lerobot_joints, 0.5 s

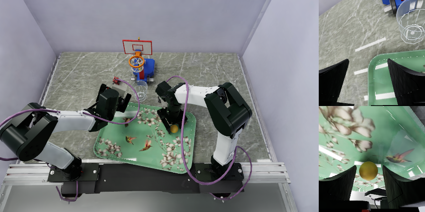R joints 37 103 61 -46 -3 13, 206 -123 24, -1 6 -100, 44 -90 -6, 59. L joints -38 84 28 28 -32 8, 340 166 95, 92 -3 -39, -19 -91 -37, 85. Camera -197 -38 878, 53 -2 -85, -1 -100 1
{"right_j1.pos": 37.1, "right_j2.pos": 103.4, "right_j3.pos": 61.3, "right_j4.pos": -46.2, "right_j5.pos": -3.1, "right_j6.pos": 12.6, "right_grip.pos": 68, "left_j1.pos": -38.3, "left_j2.pos": 83.8, "left_j3.pos": 28.2, "left_j4.pos": 28.4, "left_j5.pos": -31.9, "left_j6.pos": 8.0, "left_grip.pos": 99}

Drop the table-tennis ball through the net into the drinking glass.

{"right_j1.pos": 37.2, "right_j2.pos": 103.5, "right_j3.pos": 61.7, "right_j4.pos": -47.0, "right_j5.pos": -3.0, "right_j6.pos": 12.6, "right_grip.pos": 39, "left_j1.pos": -38.3, "left_j2.pos": 83.8, "left_j3.pos": 28.2, "left_j4.pos": 28.4, "left_j5.pos": -31.9, "left_j6.pos": 8.0, "left_grip.pos": 100}
